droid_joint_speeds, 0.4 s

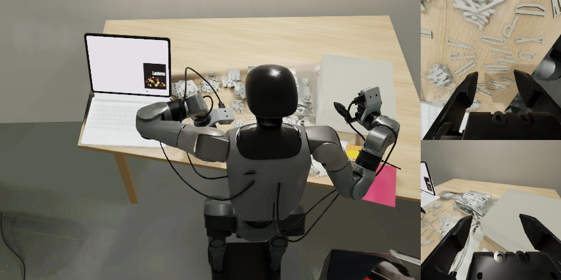R joints 7 -25 -57 -33 20 52 68, 231 -283 182, 88 37 -28, 37 -93 -5, 82. L joints -59 73 -64 -38 -49 67 -27, 203 131 41, 5 -24 -97, -97 -23 0, 59. Camera -601 159 1236, 55 -2 -83, -3 -100 0

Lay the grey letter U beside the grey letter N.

[0.00, 0.00, 0.00, 0.00, 0.00, 0.00, 0.00, 0.00, 0.03, 0.02, 0.03, -0.05, -0.05, 0.02, 0.06, 0.30]
